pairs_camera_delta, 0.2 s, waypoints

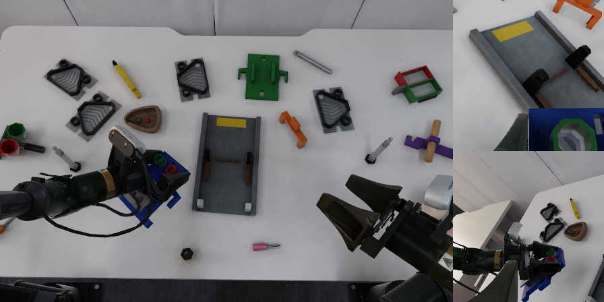R 165 59 516, -73 -51 46, 61 -17 78, 99. L -120 32 766, 72 -21 67, 67 46 -58, 88. Camera 858, 0 -38 -92

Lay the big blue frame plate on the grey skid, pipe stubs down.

R: position x=-29 y=-5 z=-12 rotation rx=-5.1 ry=-11.1 rz=+0.2 | L: position x=+20 y=-8 z=-22 rotation rx=-5.9 ry=+5.1 rz=-10.3 grip=-42
